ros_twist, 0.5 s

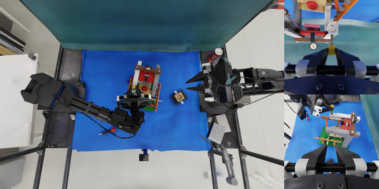R 4 -198 300, 1 81 -58, 100 0 2, 20. L 4 45 230, 86 7 -50, -8 100 0, 16. Camera -147 15 801, 21 -2 -98, 2 -100 2

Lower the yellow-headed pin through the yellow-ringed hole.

right_twist: {linear: {x: 0.000, y: 0.000, z: 0.000}, angular: {x: 0.00, y: 0.00, z: 0.00}}
right_gripper: {position: 0.021}
left_twist: {linear: {x: 0.000, y: 0.001, z: -0.026}, angular: {x: 0.00, y: 0.00, z: 0.00}}
left_gripper: {position: 0.000}
